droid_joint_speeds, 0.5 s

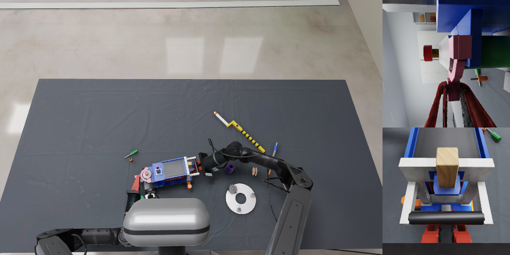R joints 17 144 -85 15 -46 125, 420 -68 65, -12 70 -70, 99 17 0, 14. L joints 22 141 -46 147 87 5, 369 172 117, 99 -8 -13, -13 2 -99, 14. Camera 65 -30 1208, 45 -3 -89, -3 -100 2

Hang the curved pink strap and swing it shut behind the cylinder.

[0.00, 0.00, 0.00, 0.00, 0.00, 0.00, 1.00, 0.02, 0.13, -0.04, 0.04, 0.20, 0.06, 1.00]
